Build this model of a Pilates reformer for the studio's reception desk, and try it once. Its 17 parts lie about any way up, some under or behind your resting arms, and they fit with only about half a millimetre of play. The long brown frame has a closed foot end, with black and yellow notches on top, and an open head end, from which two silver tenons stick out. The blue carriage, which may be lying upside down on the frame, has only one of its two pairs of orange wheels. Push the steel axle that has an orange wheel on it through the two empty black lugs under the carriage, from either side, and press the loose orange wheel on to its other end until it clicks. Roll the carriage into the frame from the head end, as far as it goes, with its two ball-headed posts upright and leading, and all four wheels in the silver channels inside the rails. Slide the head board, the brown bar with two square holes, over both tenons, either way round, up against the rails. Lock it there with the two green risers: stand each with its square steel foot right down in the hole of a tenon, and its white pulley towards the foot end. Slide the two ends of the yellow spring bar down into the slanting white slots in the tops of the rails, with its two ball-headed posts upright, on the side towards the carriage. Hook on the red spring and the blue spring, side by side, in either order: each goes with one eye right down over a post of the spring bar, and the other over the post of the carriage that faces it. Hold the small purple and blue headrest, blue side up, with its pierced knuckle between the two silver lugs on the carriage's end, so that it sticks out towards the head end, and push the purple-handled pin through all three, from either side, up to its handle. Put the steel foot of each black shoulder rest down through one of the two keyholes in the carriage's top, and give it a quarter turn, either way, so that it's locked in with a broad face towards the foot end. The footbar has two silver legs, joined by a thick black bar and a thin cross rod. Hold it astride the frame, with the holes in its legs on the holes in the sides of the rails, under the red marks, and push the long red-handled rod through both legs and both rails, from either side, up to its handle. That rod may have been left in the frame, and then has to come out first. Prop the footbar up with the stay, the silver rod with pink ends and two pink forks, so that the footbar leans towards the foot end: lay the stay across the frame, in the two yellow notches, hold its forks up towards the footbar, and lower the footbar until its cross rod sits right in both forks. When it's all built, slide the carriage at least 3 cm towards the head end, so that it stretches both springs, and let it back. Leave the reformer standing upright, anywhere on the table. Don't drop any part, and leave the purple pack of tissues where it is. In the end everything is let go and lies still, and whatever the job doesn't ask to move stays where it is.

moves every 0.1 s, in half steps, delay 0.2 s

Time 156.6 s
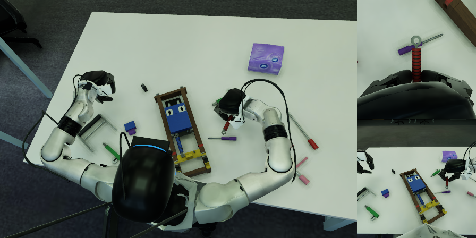C562 R510708349495599485407501537011e539671300 L419691375533595500522492597018e391663310

R377484453503426506492
R394500459503436506492
R410512464505444503492e461526542
R439510477505460503492e469524530
R459504488505474503492
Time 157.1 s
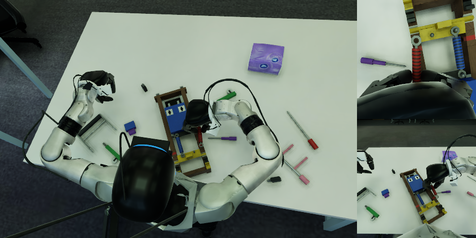C562 R485708339501599483401499486011e533672308 L419691375533595500522492597018e391663310

R479494496505488503492
R488492500503494504492
R494490501
R494490503
R494488503
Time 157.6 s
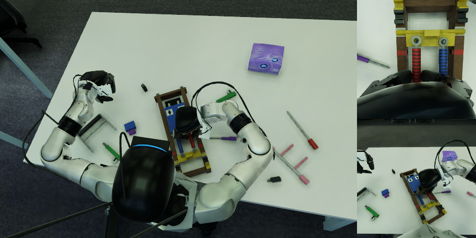C562 R480710337503599484403499474011e529675311 L419691375533595500522492597018e391663310

R494488503503500506492
R494490501
R496492501
R498496500
hold
